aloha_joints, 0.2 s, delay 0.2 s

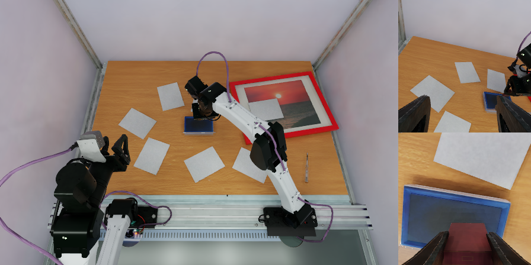R joints 41 141 132 -68 6 31, 411 29 81, 24 7 -97, 17 -98 -2, 31. L joints 0 23 53 -47 5 -14, 191 290 330, 95 -8 -29, -1 -97 26, 54. Camera -34 54 891, 41 -1 -91, 1 -100 1
[0.004, 0.401, 0.922, -0.815, 0.086, -0.252, 0.61, 0.722, 2.458, 2.307, -1.191, 0.106, 0.538, 0.35]

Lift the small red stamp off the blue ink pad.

[-0.010, 0.385, 0.916, -0.772, 0.126, -0.253, 0.62, 0.737, 2.470, 2.268, -1.169, 0.128, 0.550, 0.29]
